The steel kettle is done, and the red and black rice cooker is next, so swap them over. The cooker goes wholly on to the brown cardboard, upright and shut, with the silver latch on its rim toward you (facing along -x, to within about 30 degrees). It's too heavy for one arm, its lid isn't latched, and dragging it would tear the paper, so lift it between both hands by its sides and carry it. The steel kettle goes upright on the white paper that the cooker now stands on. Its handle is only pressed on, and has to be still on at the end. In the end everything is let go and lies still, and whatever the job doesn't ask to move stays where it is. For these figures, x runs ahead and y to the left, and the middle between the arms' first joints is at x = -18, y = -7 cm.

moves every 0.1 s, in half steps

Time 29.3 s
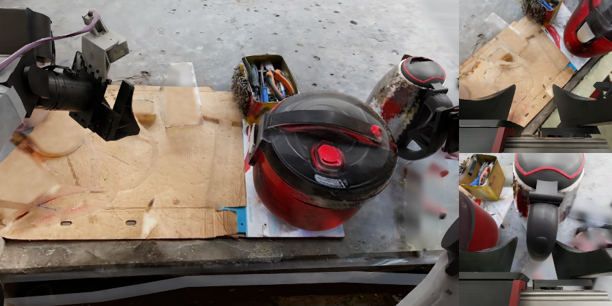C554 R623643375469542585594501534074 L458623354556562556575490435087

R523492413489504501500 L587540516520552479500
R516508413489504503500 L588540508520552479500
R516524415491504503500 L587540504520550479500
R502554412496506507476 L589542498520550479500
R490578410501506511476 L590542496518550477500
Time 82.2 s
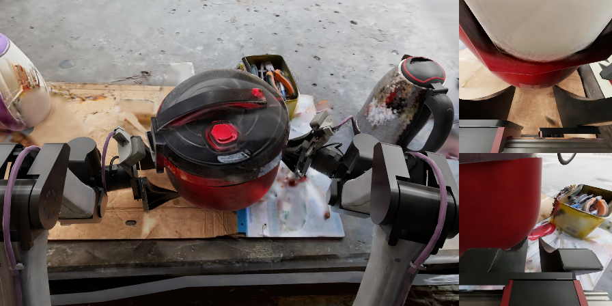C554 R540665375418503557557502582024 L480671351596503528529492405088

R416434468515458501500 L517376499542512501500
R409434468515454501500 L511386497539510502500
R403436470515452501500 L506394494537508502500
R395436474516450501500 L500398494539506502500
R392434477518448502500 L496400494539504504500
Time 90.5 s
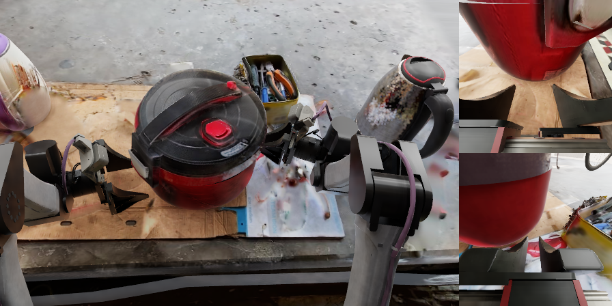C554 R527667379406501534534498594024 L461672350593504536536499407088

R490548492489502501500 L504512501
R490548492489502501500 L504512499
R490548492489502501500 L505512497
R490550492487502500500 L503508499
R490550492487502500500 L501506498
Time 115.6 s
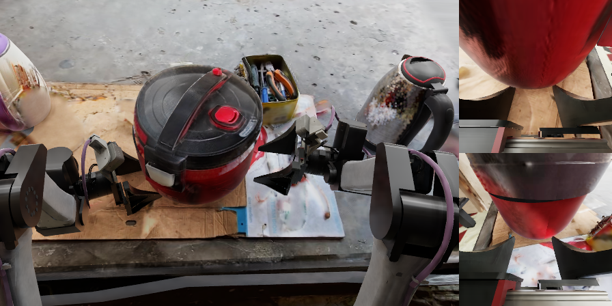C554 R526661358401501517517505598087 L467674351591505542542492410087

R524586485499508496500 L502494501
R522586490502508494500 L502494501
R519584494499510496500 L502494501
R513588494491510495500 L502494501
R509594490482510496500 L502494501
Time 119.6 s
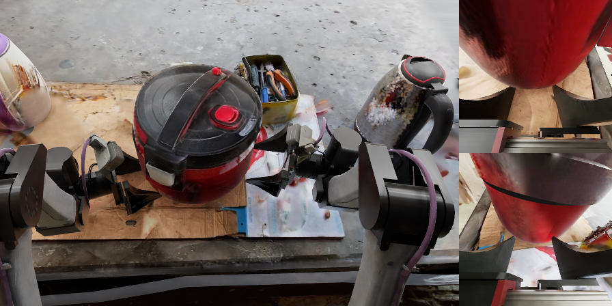C554 R522662360402500518518488598087 L467674351591505542542492410087

R511598493466516501500 L503496499
R511596491466514501500 L503496499
R511594491466514501500 L503496499
R512592489466514499500 L503496499
R512592489468514500500 L503496499
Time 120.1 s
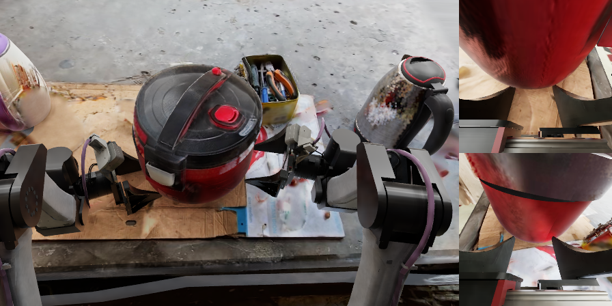C554 R522663360402501519519490598087 L467674351591505542542492410087

R514588490470512501500 L503496499
R514586490473512499500 L503496499
R514586490473512499500 L503496499
R514586490473512499500 L503496499
R514584490475512500500 L503496499
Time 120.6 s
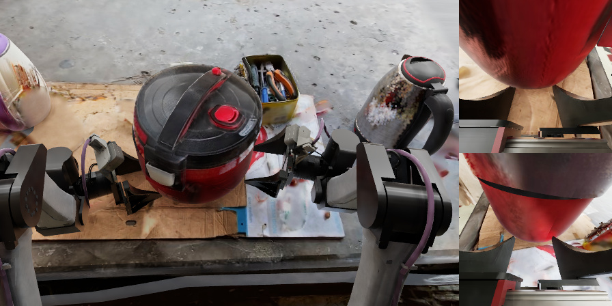C554 R522664360402501520519491598087 L467674351591505542542492410087

R514584490473512499500 L503496499
R514584490473512499500 L503496499
R514584490473512499500 L503496499
R514582490475510500500 L503496499
R514582490475510500500 L503496499
R514582490475510500500 L503496499
R514582490475512500500 L503496499
R514582490475510500500 L503496499
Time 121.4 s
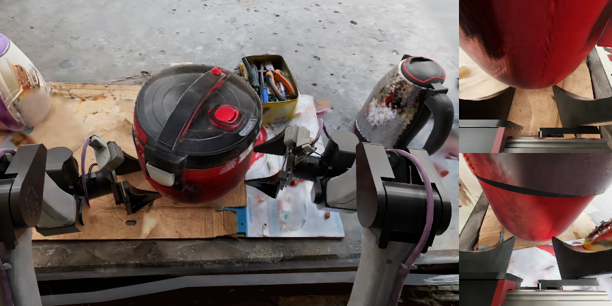C554 R522665360402501520520492598087 L467674351591505542542492410087

R514578490475510500500 L503496499
R514574490477510501500 L503496499
R514572490477510501500 L503496499
R514572490477510501500 L503496499
R514572490477510501500 L503496499
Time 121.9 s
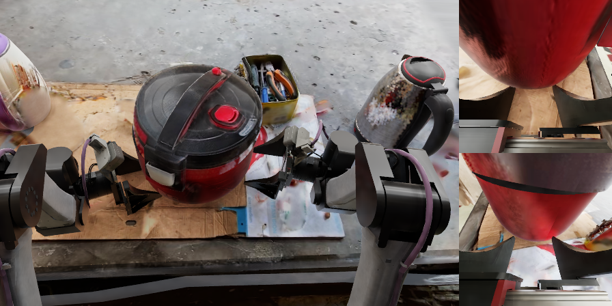C554 R522665360402501520520492598087 L467674351591505542542492410087

R514572490477510501500 L503496499
R514572490477510501500 L503496499
R514572490475510500500 L503496499
R514572490475510500500 L503496499
R514570490477510501500 L503496499
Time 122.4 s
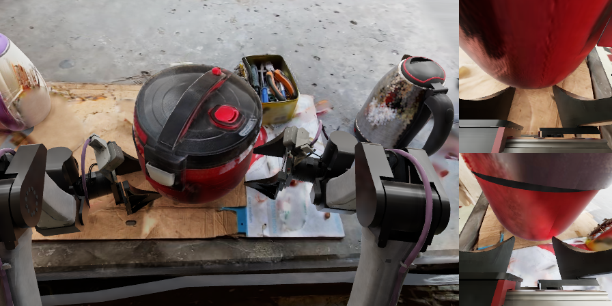C554 R522666360402502521520493598087 L467674351591505542542492410087

R513568492479510501500 L503496499
R513568492479508501500 L503496499
R513568492477508501500 L503496499
R513566492479508501500 L503496499
R515566492479508499500 L503496499
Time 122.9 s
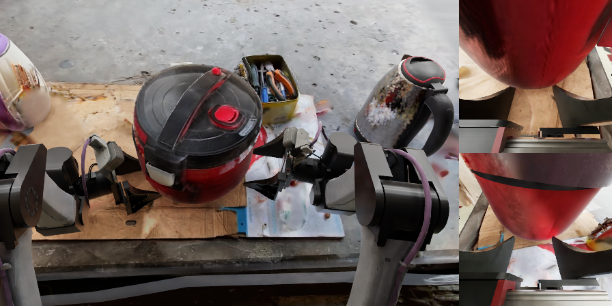C554 R522667360402502521520494598087 L467674351591505542542492410087

R515564492479508499500 L503496499
R515562494483510501500 L503496499
R518556497487510500500 L503496499
R518556497485510499500 L503496499
R518554497483510501500 L503496499
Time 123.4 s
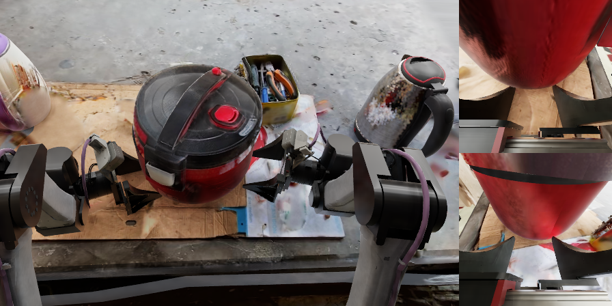C554 R521668359402502520520495598087 L467674351591505542542492410087

R518554497484510499500 L503496499
R500500500500500500500 L503496499
R500500500500500500500 L503496499
L503496499
L503496499
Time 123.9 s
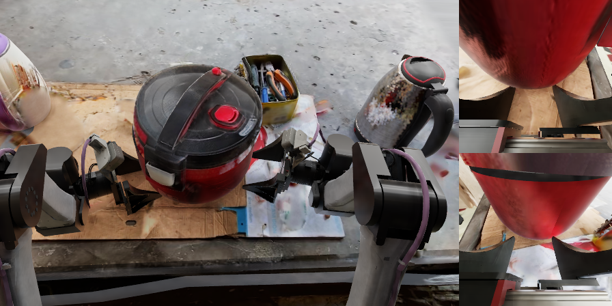C554 R521668359402502520520498598087 L467674351591505542542492410087

L503496499
L503496499
L503496499
L503496499
L503496499
L503496499
L503496499
L503496499
L503496499
L503496499
L503496499
L503496499
L503496499
L503496499
L503496499
L503496499
L503496499
L503496499
L503496499
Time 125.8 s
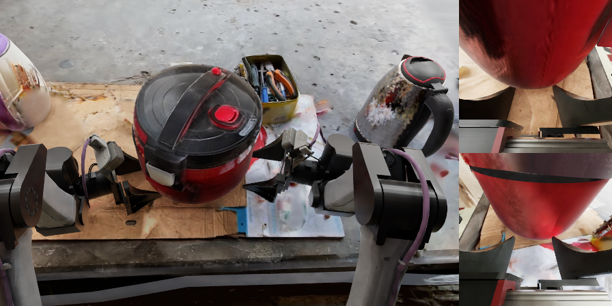C554 R521668359402502520520497598087 L467674351591505542542492410087

L503496499
L503496499
L503496499
L503496499
L503496499
L503496499
L503496499
L503496499
L503496499
L503496499
L503496499
L503496499
L503496499
L501496498
L497494497
L488494492
L480494489
L472494491503504499500
L465494491504504499500
L465494491
L468494496506504500500
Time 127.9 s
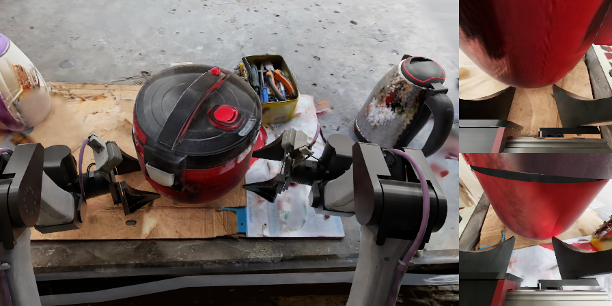C554 R521668359402502520520496598087 L467674351592505539539493408087

L466494501507504498500
L462494506509504499500
L463496509509506499500
L463498509511506499500
L467500504511504499500
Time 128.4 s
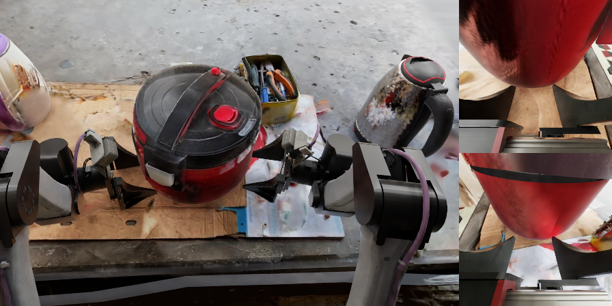C554 R521668359402502520520496598087 L465673353594503535535495406087

L470500501508502501500
L472500497
L471498499506498500500
L471496499508498501500
L472496497
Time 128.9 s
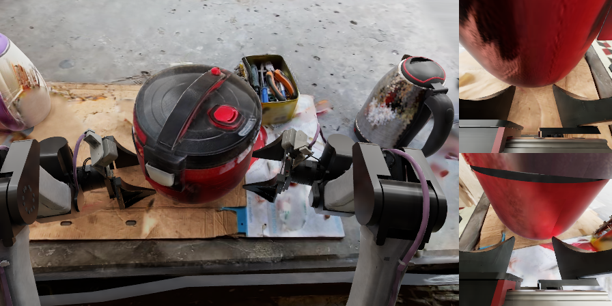C554 R521668359402502520520496598087 L465674354594503534534497406087

L472498497
L472496497
L472496497
L472496497
L472496497
L472496497
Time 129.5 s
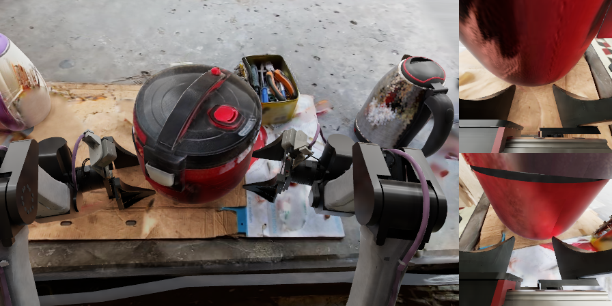C554 R521668359402502520520496598087 L464674354594503534534497406087

L475496498
L486496498
L496496499
L499498497
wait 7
R509528503492504499500
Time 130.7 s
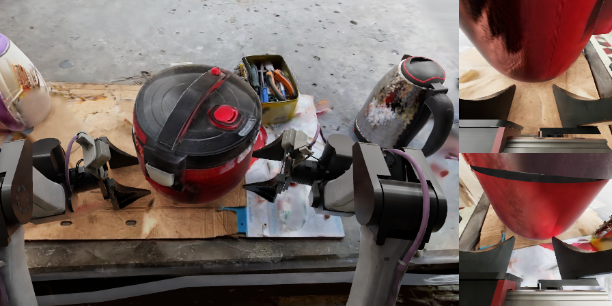C554 R521668359402502520520497598087 L461674353594502535535498406087

R527578507477512499500
R534602505473514499500
R530580504482514498500
R528540509492514497500
R525538506489516496500
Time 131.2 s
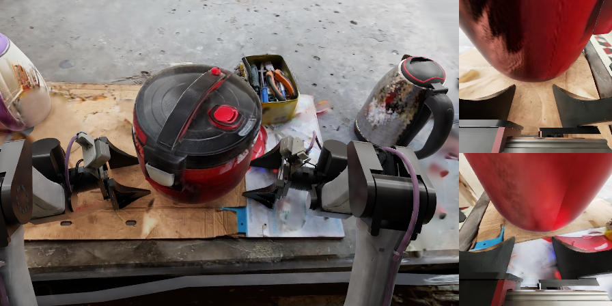C554 R522676358402502518518503598087 L461674353594502535535498406087

R525538506486516498500
R525536508487516496500
R525536508486516498500
R525536508487518496500
R523538506484518497500
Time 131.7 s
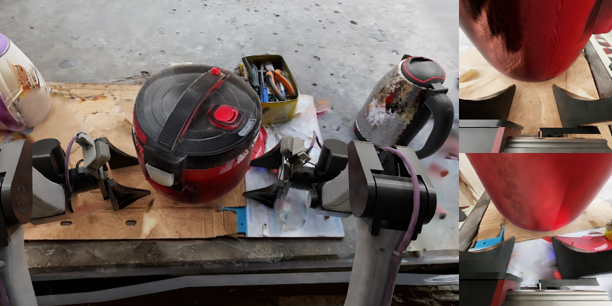C554 R522676358401502517517502599087 L461674353594502535535497406087

R523538506486518498500
R525538506484520497500
R523538506484518497500
R524536504482518496500
R523536506482518496500
